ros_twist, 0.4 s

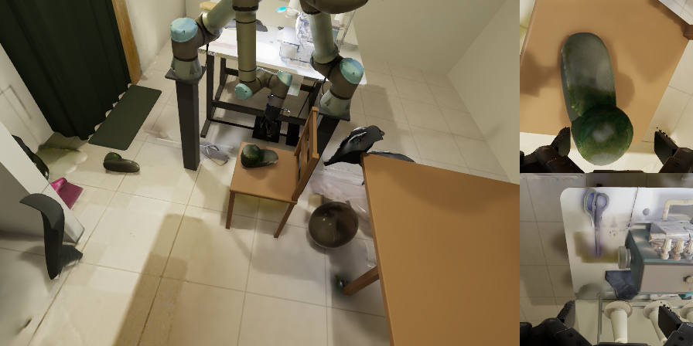R 376 -436 1149, 46 4 -89, -2 100 3, 88. L -192 -70 604, -43 8 -90, -85 -38 37, 87. Camera -1175 -53 1536, 63 -3 -78, 16 -97 16

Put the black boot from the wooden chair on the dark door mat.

right_twist: {linear: {x: 0.000, y: 0.000, z: 0.000}, angular: {x: 0.00, y: 0.00, z: 0.00}}
right_gripper: {position: 0.088}
left_twist: {linear: {x: -0.050, y: 0.002, z: 0.004}, angular: {x: 0.42, y: -0.62, z: -0.15}}
left_gripper: {position: 0.088}
